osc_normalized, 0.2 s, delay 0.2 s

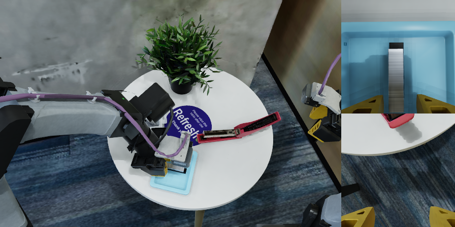R 254 -358 87, 15 44 -89, 94 -34 0, 42. L 179 3 22, -13 -43 -90, -97 26 1, 24. Camera -116 3 718, 54 -2 -84, -1 -100 1

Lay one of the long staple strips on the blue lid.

[0.000, 0.000, 0.000, 0.000, 0.000, 0.000, 0.09, -0.001, -0.002, 0.005, 0.015, 0.000, -0.008, 0.89]
